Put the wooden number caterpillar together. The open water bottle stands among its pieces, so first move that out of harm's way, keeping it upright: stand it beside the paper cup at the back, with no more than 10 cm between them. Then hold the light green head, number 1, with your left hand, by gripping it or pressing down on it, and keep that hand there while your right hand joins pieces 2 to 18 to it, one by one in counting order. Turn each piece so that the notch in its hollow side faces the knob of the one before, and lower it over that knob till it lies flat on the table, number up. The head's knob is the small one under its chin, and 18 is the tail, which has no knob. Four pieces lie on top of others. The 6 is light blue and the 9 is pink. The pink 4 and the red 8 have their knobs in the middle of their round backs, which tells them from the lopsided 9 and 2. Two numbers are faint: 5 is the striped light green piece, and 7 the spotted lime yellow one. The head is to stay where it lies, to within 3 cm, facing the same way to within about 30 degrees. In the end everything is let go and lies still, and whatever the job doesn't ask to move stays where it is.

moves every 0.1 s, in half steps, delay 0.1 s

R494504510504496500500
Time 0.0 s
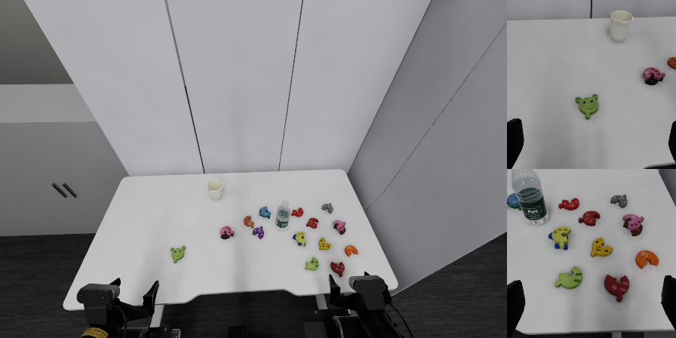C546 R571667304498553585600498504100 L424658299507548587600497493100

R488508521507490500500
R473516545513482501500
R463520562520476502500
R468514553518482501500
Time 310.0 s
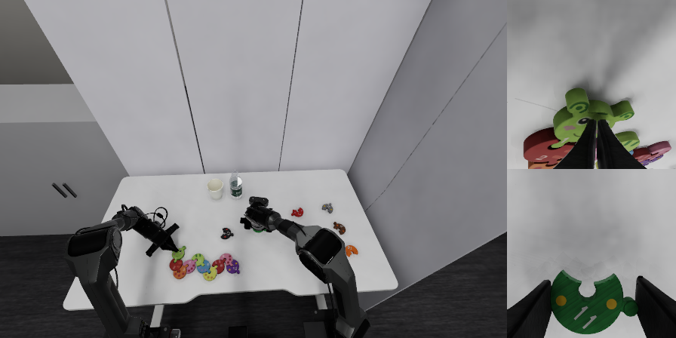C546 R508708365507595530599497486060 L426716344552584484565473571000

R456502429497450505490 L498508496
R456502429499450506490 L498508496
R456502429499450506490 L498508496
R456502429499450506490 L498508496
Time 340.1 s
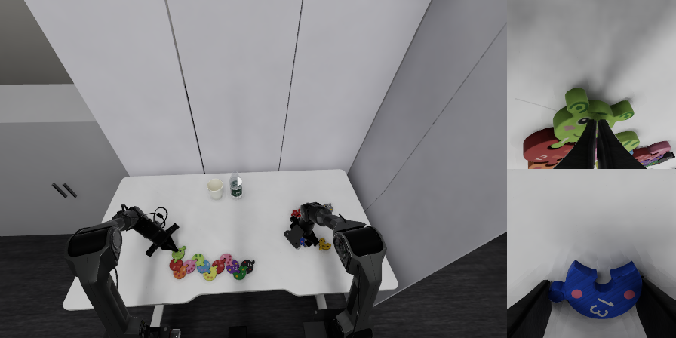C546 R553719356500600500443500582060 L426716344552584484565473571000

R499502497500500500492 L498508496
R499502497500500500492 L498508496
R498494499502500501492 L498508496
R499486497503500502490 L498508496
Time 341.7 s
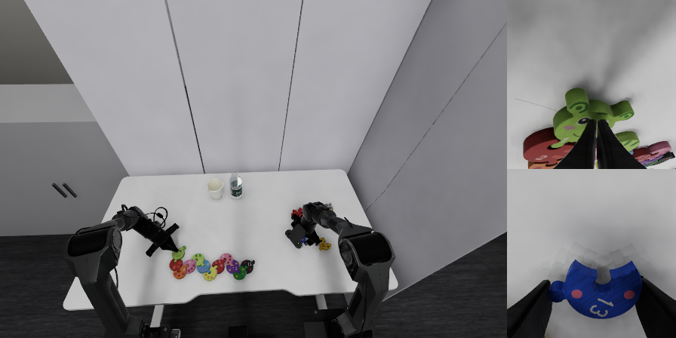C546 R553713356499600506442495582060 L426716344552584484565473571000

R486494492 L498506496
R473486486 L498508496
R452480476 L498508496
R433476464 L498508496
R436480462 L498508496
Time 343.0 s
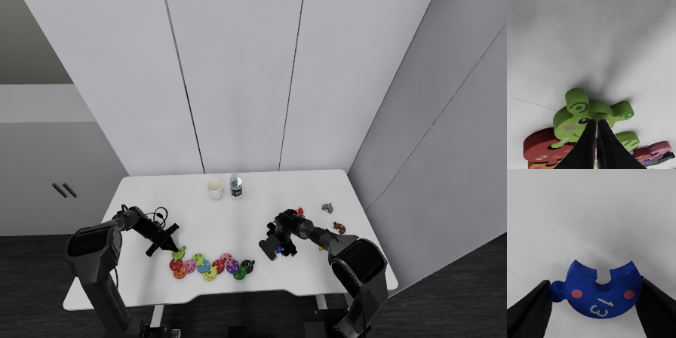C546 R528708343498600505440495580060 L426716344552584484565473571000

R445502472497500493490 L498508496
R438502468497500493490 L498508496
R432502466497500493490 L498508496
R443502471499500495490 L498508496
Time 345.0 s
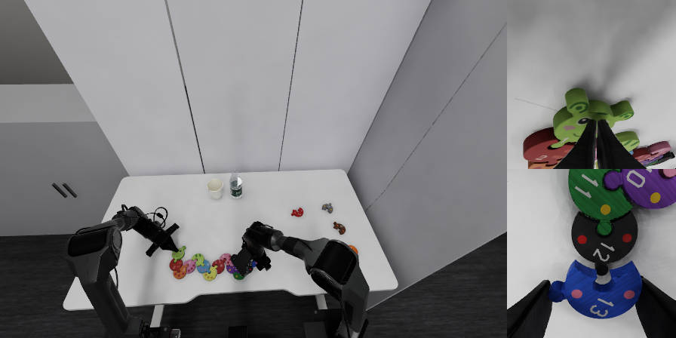C546 R505711331501600502439499579060 L426716344552584484565473571000

R506510506 L498508496
R507510504 L498508496
R505508503 L498508496
R502504504 L498508496
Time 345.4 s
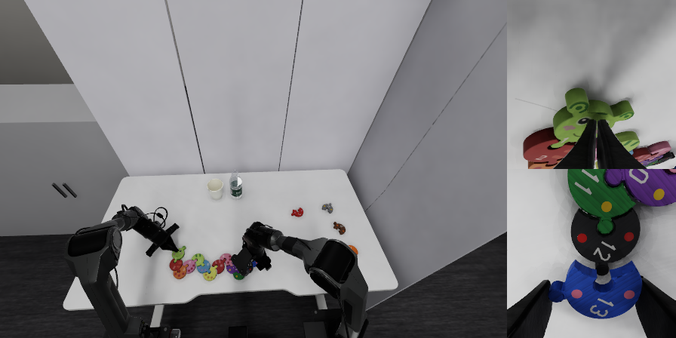C546 R505712332502600502439500579060 L426716344552584484565473571000

L498508496
L498506496
L498508496
L498508496
R499500502 L498508496
R501500503 L498508496
R502504504 L498508496
R503506507 L498506496
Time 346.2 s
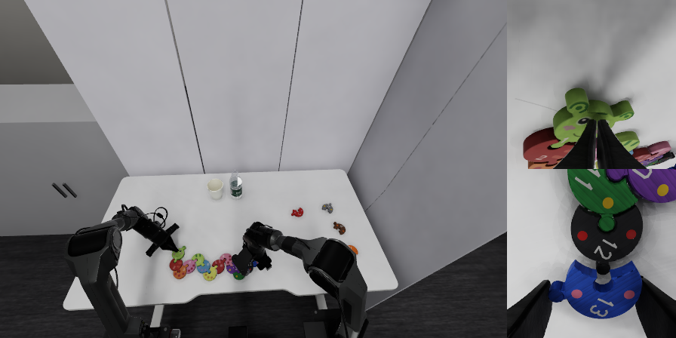C546 R506713332503600502439500579060 L426716344552584484565473571000

R501508505 L498508496
R502510504 L498508496
R502508501 L498508496
R503506499 L498508496
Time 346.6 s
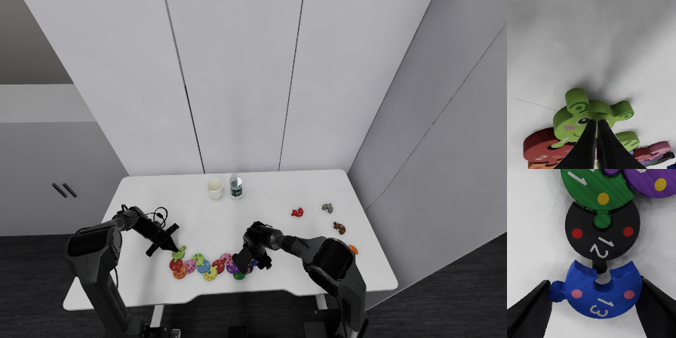C546 R506714333503600503440500580060 L426716344552584484565473571000

R504504498 L498506496
R504504498 L498508496
R502502497 L498508496
L498508496
L498508496
L498508496
L498506496
L498508496
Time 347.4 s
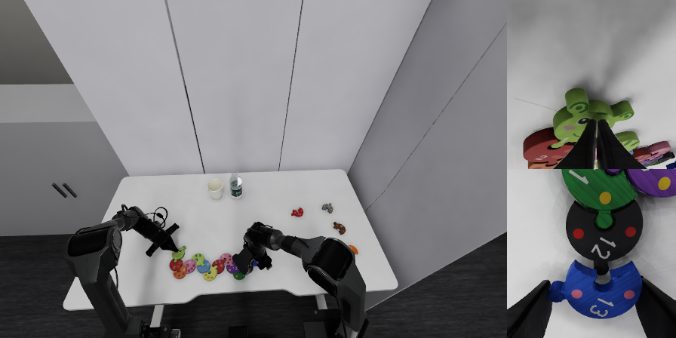C546 R506714333503600502440500580060 L426716344552584484565473571000

L498508496
R500502500 L498508496
R500506500 L498508496
R500508500 L498508496
R500510500 L498506496
R500510500 L498506496
R500508500 L498508496
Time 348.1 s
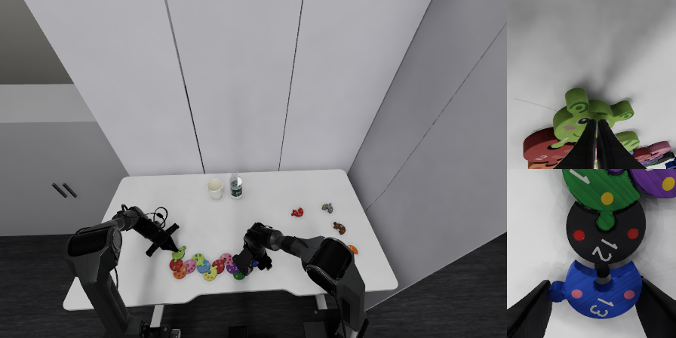C546 R506715333503600502439500579060 L426716344552584484565473571000

R497506501 L498508496
R498506499 L498508496
R500506500 L498508496
R500506500 L498508496
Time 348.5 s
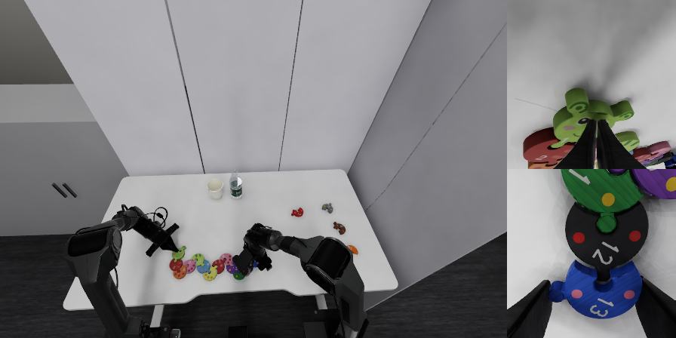C546 R506716333503600502439500579060 L426716344552584484565473571000

R500508500 L498506496
R498508499 L498508496
R498506499 L498508496
L498508496
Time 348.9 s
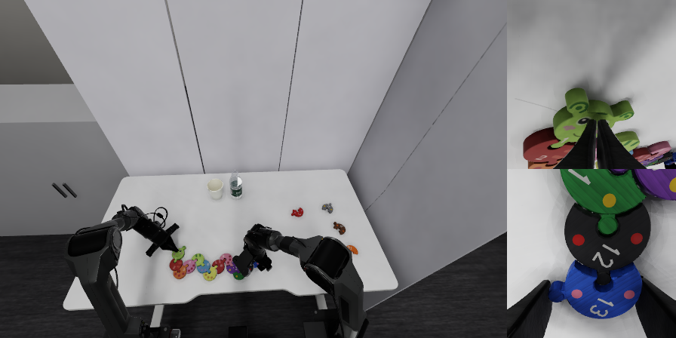C546 R506717333503600502439500579060 L426716344552584484565473571000

L498508496
L498508496
L498506496
L498508496
L498508496
L498508496
R500504500 L498508496
R500508500499500502490 L498508496
R502508501498500503490 L498508496
R500506500497500505490 L498506496
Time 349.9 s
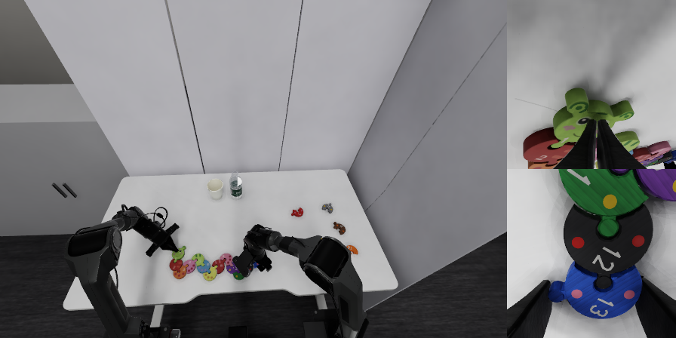C546 R506718333503600502439500579060 L426716344552584484565473571000

R500502500497500505514 L498508496
R500502500498502503507 L498508496
L498508496
R504502498 L498508496
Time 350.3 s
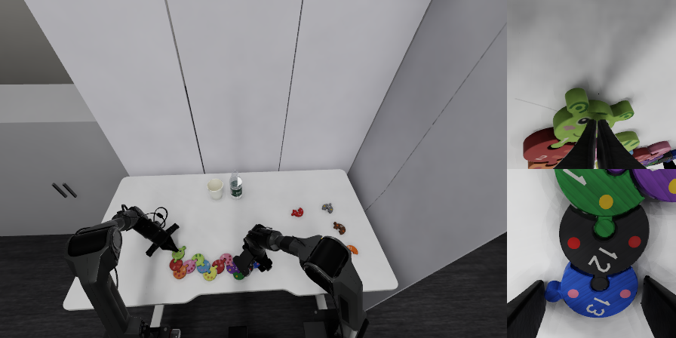C546 R506719333501600502438499579069 L426716344552584484565473571000

L498508496
L498506496
L498508496
R501494498 L498508496
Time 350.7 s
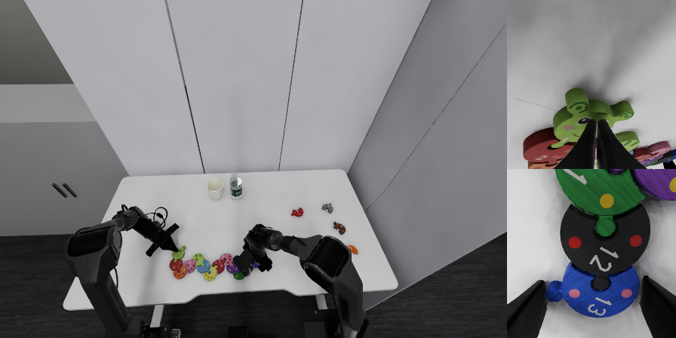C546 R506719333501600502439499579068 L426716344552584484565473571000

R501486498501500503500 L498508496
R501470498504500505500 L498508496
R500456500508500510500 L498508496
R495452504510500511500 L498508496
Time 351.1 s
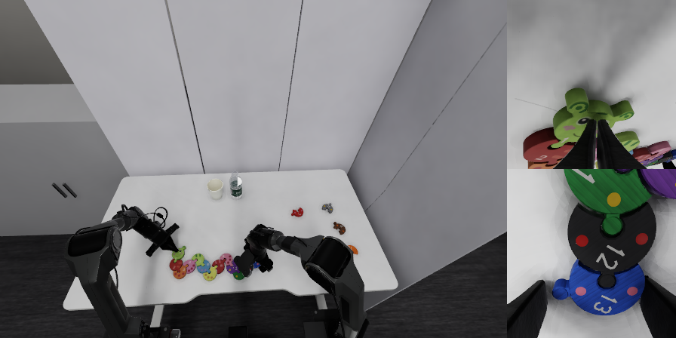C546 R507718333500600501439499579067 L426716344552584484565473571000

R494456506508500510500 L498506496
R494468506505522508500 L498508496
R494478506502546508500 L498508496
R497484505498582508500 L498508496
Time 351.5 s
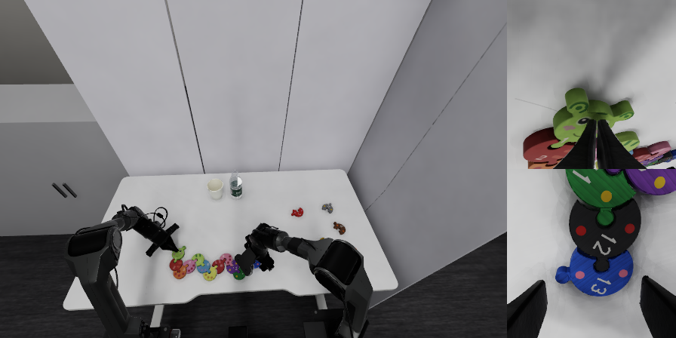C546 R507713333496600505443494582067 L426716344552584484565473571000

R497488505495606509500 L498508496
R497488505495618509500 L498506496
R497486505495622509500 L498508496
R497488505495622509500 L498508496
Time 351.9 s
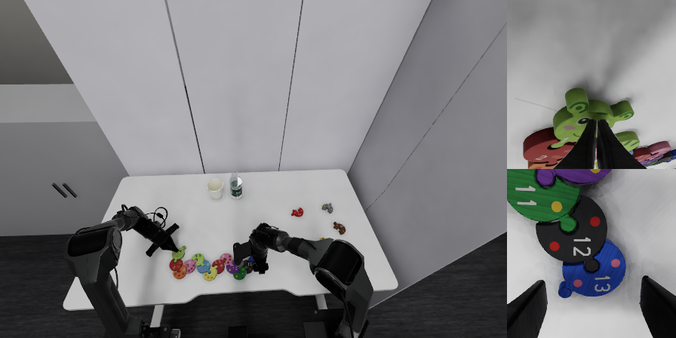C546 R506713333495600505487494599067 L426716344552584484565473571000

R497488505493624508500 L498508496
R496486507495624509500 L498508496
R496486507493624508500 L498508496
R495488509496608507500 L498508496
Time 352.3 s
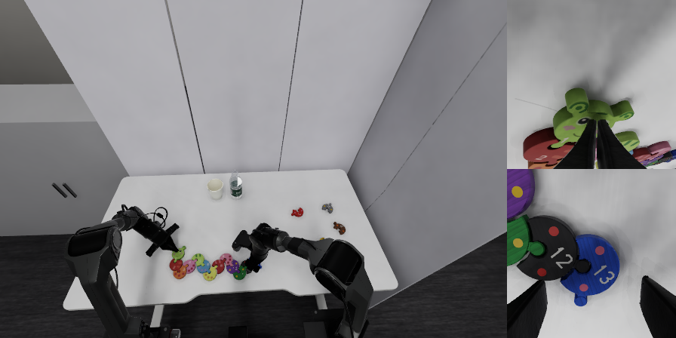C546 R506713333495600505553498585067 L426716344552584484565473571000

R493488508496592507500 L498508496
R518478513500566507500 L498508496
R543468518506546506500 L498506496
R567466521510536506500 L498508496
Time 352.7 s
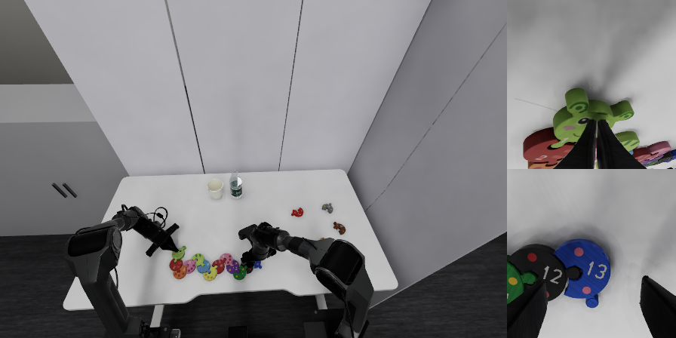C546 R508712334495600505590502543067 L426716344552584484565473571000

R577470523511534504500 L498508496
R578474526512532503500 L498508496
R578480530513532501500 L498508496
R579484531513532501500 L498508496
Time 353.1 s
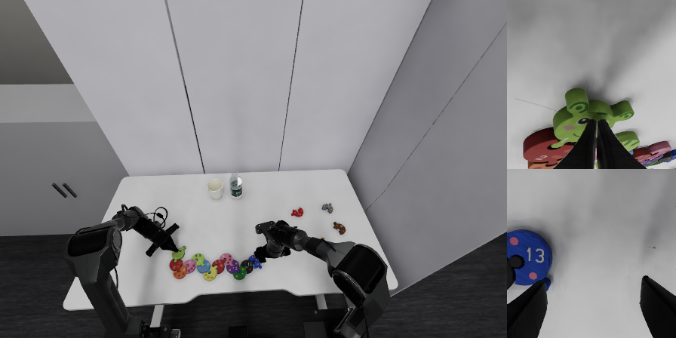C546 R521709336495600509597502525067 L426716344552584484565473571000

R573488530513530501500 L498508496
R575488531513532501500 L498506496
R578488530513534501500 L498508496
R568488527512530503500 L498508496
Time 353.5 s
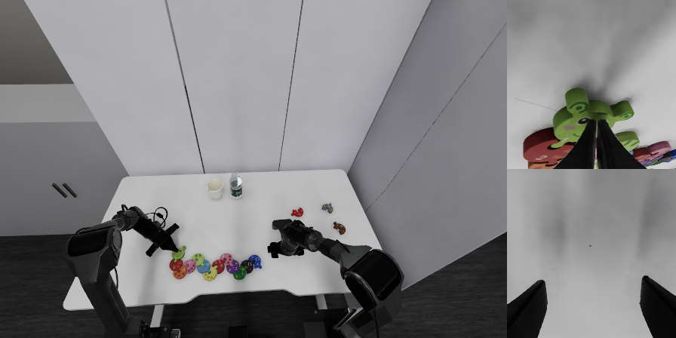C546 R532709338498599513600501510067 L426716344552584484565473571000

R570488528512532503500 L498508496
R573488530513534501500 L498508496
R563486526513530501500 L498506496
R566486526513530501500 L498508496
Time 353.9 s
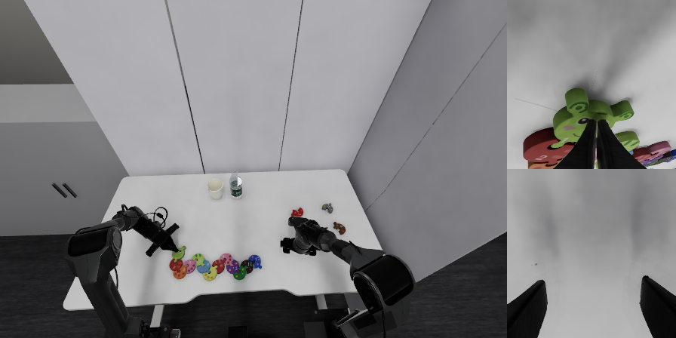C546 R545709341500599517600502490067 L426716344552584484565473571000

R574486528513534501500 L498508496
R562488525513528501500 L498508496
R566492526512530500500 L498508496
R568494527513530498500 L498508496
